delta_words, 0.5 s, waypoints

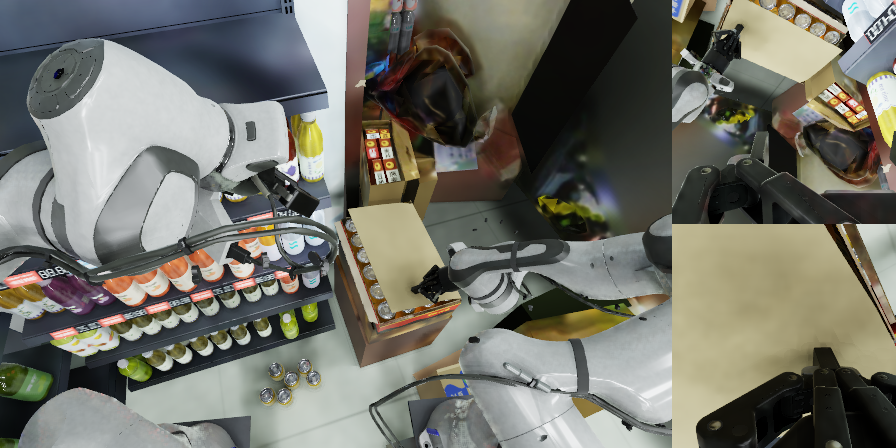R 247 1037 439, -59 80 7, -31 -15 -94, 0. L -67 443 357, 36 85 39, -73 0 68, 89. Camera 410, 0 84 55, 100 0 0

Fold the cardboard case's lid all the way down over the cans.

R left 10 down 39 away 12 tipaway 3 ccw 2 tipright 2 L right 0 tipaway 0
